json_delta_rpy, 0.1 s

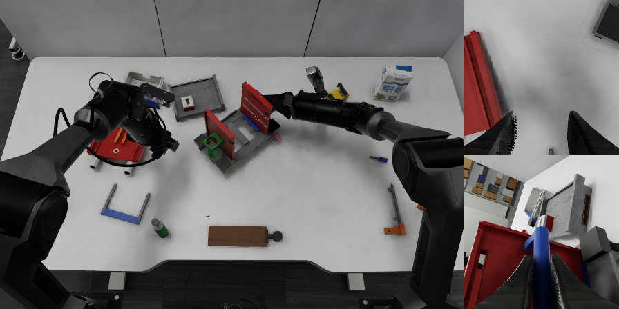R 475 -59 109, 36 90 -24, 32 -36 -88, 13. L 358 196 101, 10 -7 -99, -44 -90 2, 39. Camera -14 16 840, 43 1 -90, 2 -100 0

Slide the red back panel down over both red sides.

{"right": {"grip": 0.00}, "left": {"position": {"x": -2.8, "y": 10.2, "z": -2.2}, "rotation": {"roll": 0.3, "pitch": 0.6, "yaw": 2.2}, "grip": 0.38}}
